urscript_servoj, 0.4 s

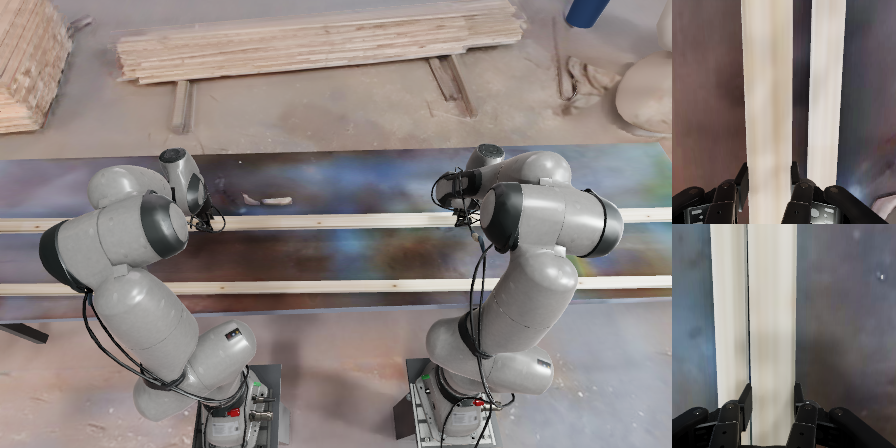R joints -20 16 7 -132 -5 149 80, 516 -425 81, 1 -2 -100, -100 1 -1, 39. L joints 34 16 -21 -131 10 146 -84, 523 423 97, 2 1 -100, 100 -1 2, 38. Camera -175 22 1178, 53 -2 -85, -4 -100 0
servoj([-0.3553, 0.2740, 0.1269, -2.3097, -0.0823, 2.5940, 1.4002]) # right
rq_move(144) # right
servoj([0.5985, 0.2732, -0.3622, -2.2877, 0.1700, 2.5523, -1.4697]) # left
rq_move(145) # left

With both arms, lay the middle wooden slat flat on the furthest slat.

servoj([-0.3295, 0.4265, 0.1270, -2.1014, -0.0817, 2.5222, 1.4199]) # right
rq_move(255) # right
servoj([0.5274, 0.4703, -0.3217, -2.0449, 0.2306, 2.4794, -1.5128]) # left
rq_move(255) # left
